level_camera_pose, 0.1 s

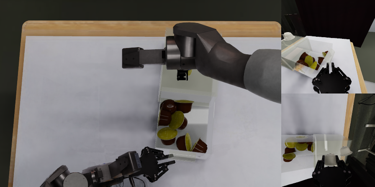R 105 1072 399, 6 97 24, 3 -25 97, 39. L 77 1161 168, 93 26 26, 26 0 -96, 9. Camera 1235, 0 96 29, 100 0 0
R526768350506597524503475597039 L519790292593526526526500404009

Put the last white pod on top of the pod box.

R527772350506597524503476597000 L519790292593526526526500404000
